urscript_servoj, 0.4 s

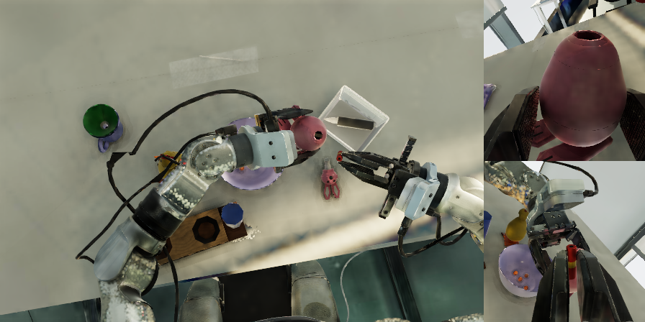R joints -33 -98 63 -2 60 -65 27, 258 -152 203, 49 87 -1, 75 -42 51, 7. L joints -63 25 -45 15 -25 6 -36, 320 -118 146, 17 -95 -26, -92 -6 -38, 54. Camera 146 16 822, 21 -3 -98, -16 -99 0
servoj([-0.5812, -1.7092, 1.0971, -0.0424, 1.0556, -1.1265, 0.4736]) # right
rq_move(234) # right
servoj([-1.1030, 0.4330, -0.7874, 0.2622, -0.4413, 0.1024, -0.6346]) # left
rq_move(87) # left

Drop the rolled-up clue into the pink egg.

servoj([-0.6515, -1.5511, 1.0831, -0.0406, 1.4501, -1.0772, 0.7974]) # right
rq_move(255) # right
servoj([-1.1058, 0.4274, -0.7837, 0.2444, -0.4471, 0.0984, -0.6361]) # left
rq_move(214) # left
